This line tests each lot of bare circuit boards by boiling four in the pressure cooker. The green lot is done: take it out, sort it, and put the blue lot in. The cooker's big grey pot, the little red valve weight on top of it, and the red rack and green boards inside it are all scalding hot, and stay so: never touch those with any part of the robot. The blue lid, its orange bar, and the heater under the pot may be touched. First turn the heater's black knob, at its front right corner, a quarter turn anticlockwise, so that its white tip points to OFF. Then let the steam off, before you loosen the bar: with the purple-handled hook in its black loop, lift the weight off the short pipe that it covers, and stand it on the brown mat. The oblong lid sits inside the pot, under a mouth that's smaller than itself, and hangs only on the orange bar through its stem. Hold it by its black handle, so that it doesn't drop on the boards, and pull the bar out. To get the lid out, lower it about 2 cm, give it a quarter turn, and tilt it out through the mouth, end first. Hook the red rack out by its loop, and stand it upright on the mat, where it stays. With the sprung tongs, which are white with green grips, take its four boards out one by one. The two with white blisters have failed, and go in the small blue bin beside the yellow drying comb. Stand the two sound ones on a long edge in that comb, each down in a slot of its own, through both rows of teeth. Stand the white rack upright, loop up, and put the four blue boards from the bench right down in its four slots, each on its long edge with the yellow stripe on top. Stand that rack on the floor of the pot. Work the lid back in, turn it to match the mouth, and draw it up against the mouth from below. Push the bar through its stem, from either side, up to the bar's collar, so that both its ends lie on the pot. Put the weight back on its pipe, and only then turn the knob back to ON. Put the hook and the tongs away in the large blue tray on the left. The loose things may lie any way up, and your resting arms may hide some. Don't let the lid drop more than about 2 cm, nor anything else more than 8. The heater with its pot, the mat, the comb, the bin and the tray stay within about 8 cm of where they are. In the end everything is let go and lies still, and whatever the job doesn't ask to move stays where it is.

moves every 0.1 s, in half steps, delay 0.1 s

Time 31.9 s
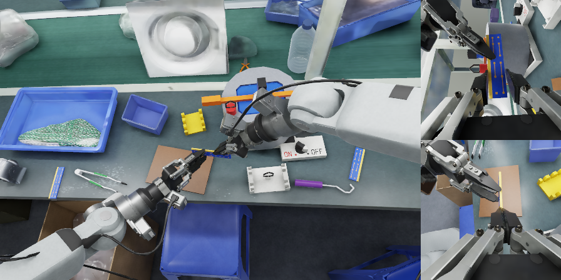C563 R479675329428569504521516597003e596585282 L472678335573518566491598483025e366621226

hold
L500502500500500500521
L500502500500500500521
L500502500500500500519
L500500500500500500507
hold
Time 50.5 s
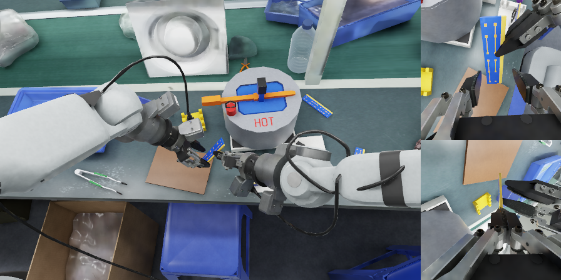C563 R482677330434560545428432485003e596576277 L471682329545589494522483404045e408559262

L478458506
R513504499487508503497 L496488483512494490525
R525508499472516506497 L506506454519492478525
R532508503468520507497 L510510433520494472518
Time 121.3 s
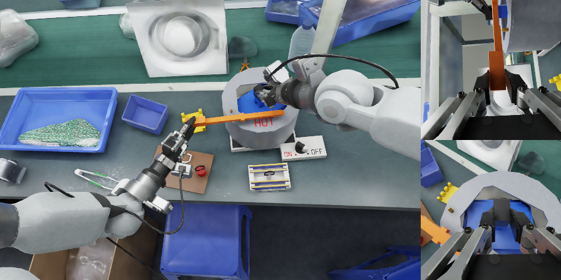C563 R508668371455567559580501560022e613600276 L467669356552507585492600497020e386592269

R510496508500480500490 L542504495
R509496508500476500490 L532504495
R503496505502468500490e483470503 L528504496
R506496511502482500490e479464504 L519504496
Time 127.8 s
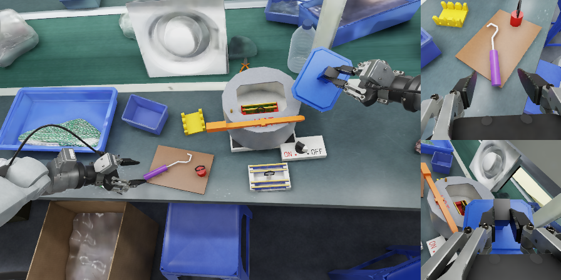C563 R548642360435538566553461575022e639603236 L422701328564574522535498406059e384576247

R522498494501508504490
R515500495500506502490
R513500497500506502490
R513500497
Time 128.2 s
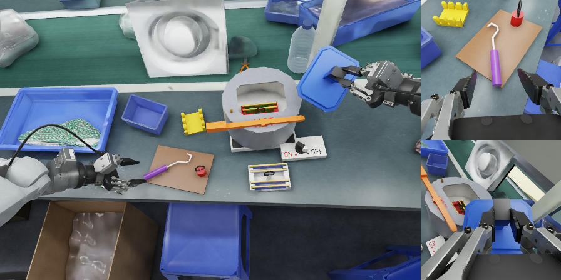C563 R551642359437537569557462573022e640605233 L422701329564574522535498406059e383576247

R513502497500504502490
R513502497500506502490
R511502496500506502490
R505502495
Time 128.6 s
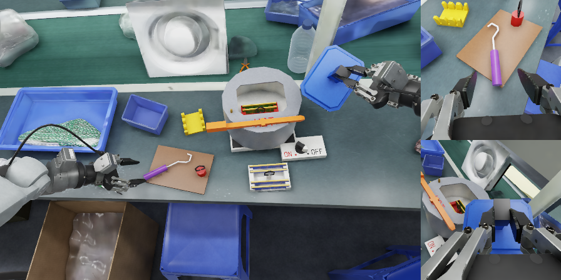C563 R553641359439536571560462571022e641606231 L422701329564574522535498406059e383576247

R502504498
R502504498
R502504498
R502504498
hold
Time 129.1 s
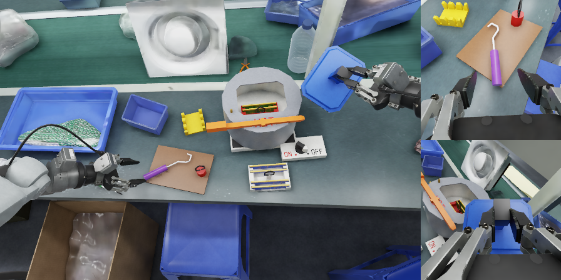C563 R554641358440535571561463570022e641606230 L422701329564574522535498406059e383576248

hold
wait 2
L513516507500498500477
L526532514500498502477
L536540512498500500483
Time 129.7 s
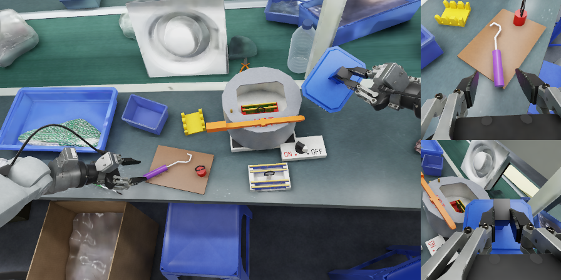C563 R554641358440535572561463570022e641607230 L423703330563574523536498407047e383577249

L539540510498502500495
L533538509
L528534510
L519524506
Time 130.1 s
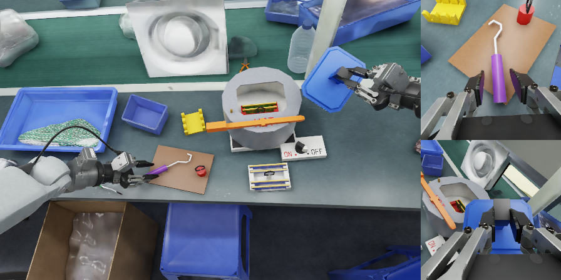C563 R554641358440535572561463570022e641607230 L430711333563574523536498407037e383581255

L511516504
L503506503500500500463
L500502500502500500463
L500500500502500500474
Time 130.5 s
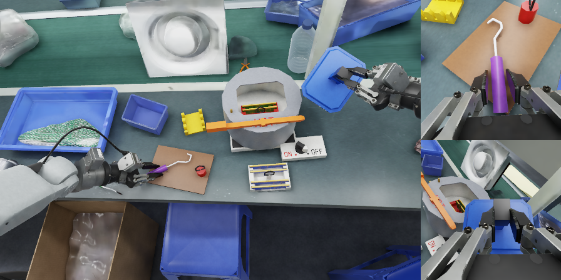C563 R554641358440535572561463570022e641607230 L432713334563574522536497407026e383583257

L500500498500500500483
L502500498500500500483
L502500498500500500483
L502452498
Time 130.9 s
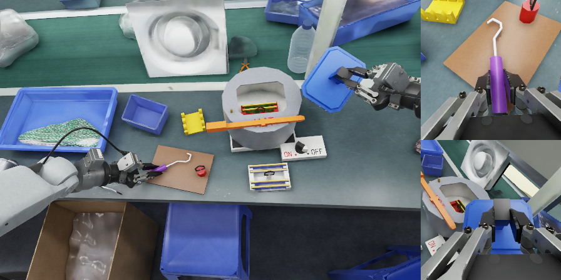C563 R554641358440535572561463570022e641607230 L432713334563574523536498407018e384582256

L500402500
L503372507504502501490
L502376502
L504378501505502503490e517444432
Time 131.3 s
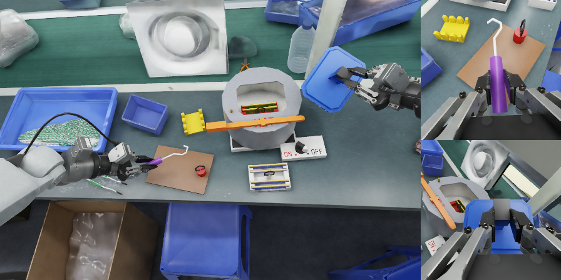C563 R554641358440535572561463570022e641607230 L432695334563574522536498407018e386573248

L503378503505502503490e519450430
L505374503506502501490
L503376503
L502378502505502503490
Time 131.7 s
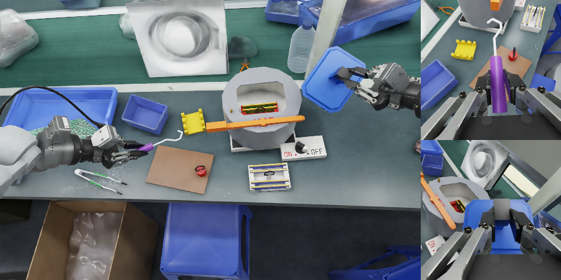C563 R554641358440535572561463570022e641607230 L433671333563574523534500406018e391562236

L501376504505502503490
L510388512513508505490
L519402516523516509490
L527438516526522512490
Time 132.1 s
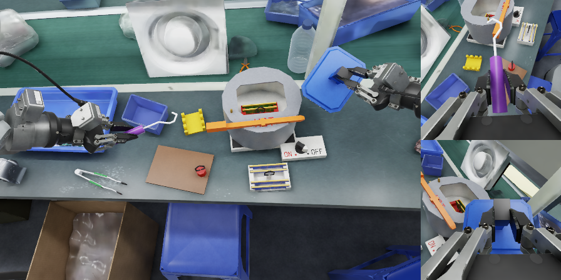C563 R554641358440535572561463570022e641607230 L434651334562575525532505405018e396556228

L532460521528524514490
L522484513517514508490e493504494
L512494503506504501490e493506496
hold
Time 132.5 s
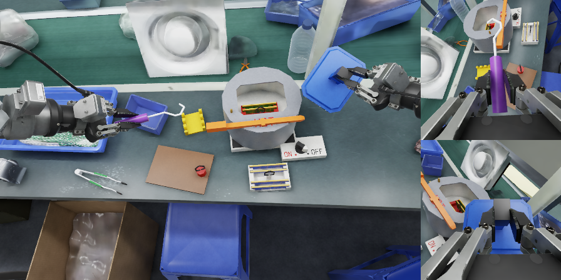C563 R554641358440535572561463570022e641607230 L439641338560575529518523404018e397555225

hold
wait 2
L512496509511512506490
L527494516522522511490
L537494518528526512490
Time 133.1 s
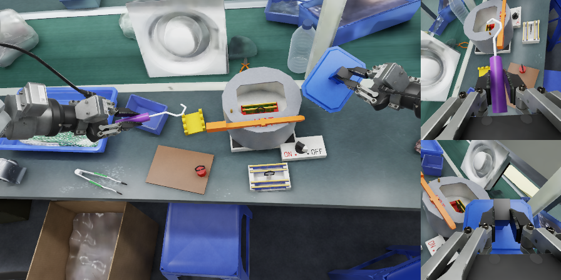C563 R554641358440535572561463570022e641607230 L441641339559575530512528405018e397555225

L537498516528526514490
L538500514526526514490
L539498517526526512490
L537500516528526512490
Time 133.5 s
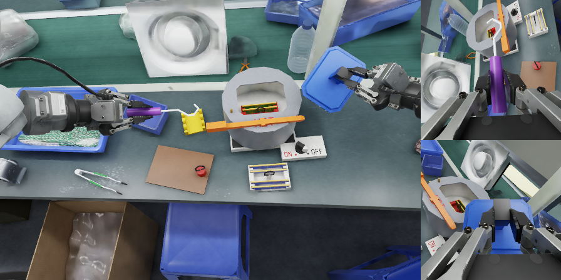C563 R554641358440535572561463570022e641607230 L447640344557574534491547412018e397555227

L537500516528526512490
L540500515526526512490e477522513
L539500517526526512490e468530516
L541496517527526510490
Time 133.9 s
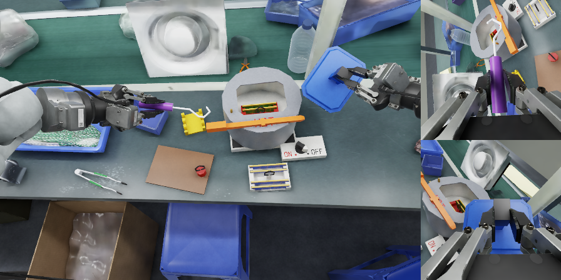C563 R554641358440535572561463570022e641607230 L454639348557573539471562427018e395557229

L540496515526526512490
L537500516526526512490e473530521
L539500517528526512490e467538522
L541496517528526510490
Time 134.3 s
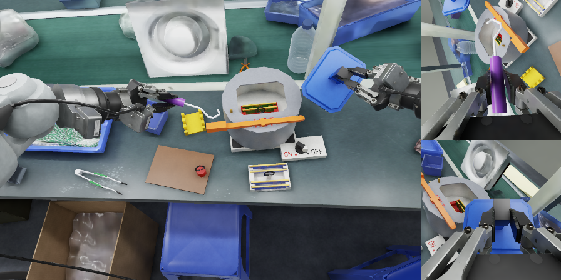C563 R554641358440535572561463570022e641607230 L461639352557570543453571448018e390562233

L542494515526528512490
L537498516524528511490
L537498520526526512490e485530534
L537498518526526512490e485530534
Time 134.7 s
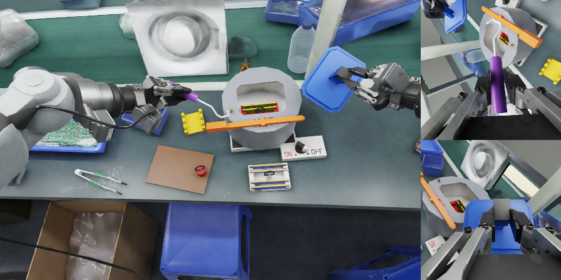C563 R554641358440535572561463570022e641607230 L469638355560567544438573473018e388566238

L539494519524528511490
L537494518524528513490
L535496520524528513490
L537496518524528511490
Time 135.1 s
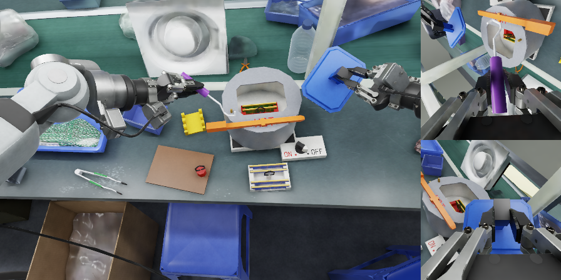C563 R554641358440535572561463570022e641607230 L477637358562565544428569500018e387570245

L535496520524528511490
L537498518522530513490
L537496518521530515490
L535496520522528513490
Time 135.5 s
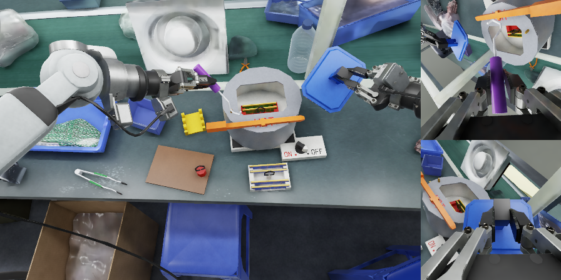C563 R554641358440535572561463570022e641607230 L484637361565564541425560527018e390571253

L535496520522528513490e537482537
L535498520522528513490e545474536
L532498521523528515490
L530500523521528515490
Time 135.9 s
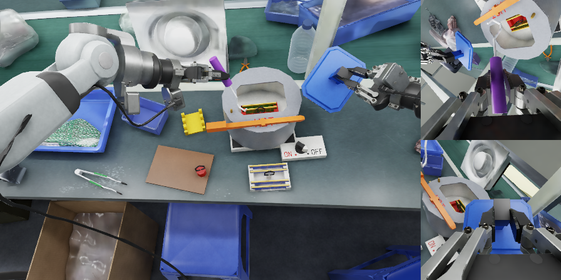C563 R554641358440535572561463570022e641607230 L492636364567564538428546552018e396568260

L535494520522530513490
L534494522522528513490e559472531
L534496522522528513490e567466529
L528500522523528517490
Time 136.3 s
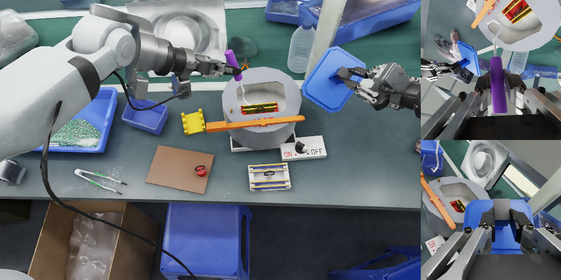C563 R554641358440535572561463570022e641607230 L500635366569565533438530573018e405566267

L528500524523528515490
L534498522524528513490
L537496520522528513490e553488528
L535496520522530513490e558490527
